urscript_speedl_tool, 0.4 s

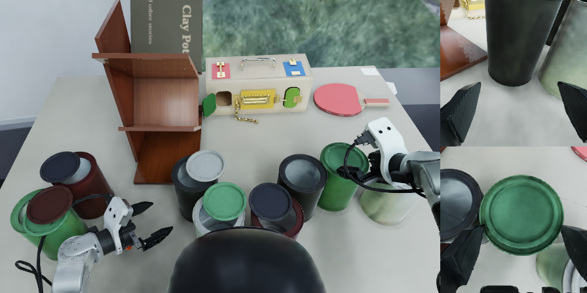R 271 518 389, -31 70 64, 91 2 42, 80. L -153 600 318, 77 26 59, 63 -11 -77, 81. Camera 674, -2 76 65, 100 3 0

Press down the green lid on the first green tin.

speedl(in_tool([0.013, 0.003, -0.020, 0.00, 0.00, 0.00]), a=5) # right
rq_move(0) # right
speedl(in_tool([0.000, 0.000, 0.000, 0.00, 0.00, 0.00]), a=5) # left
rq_move(0) # left
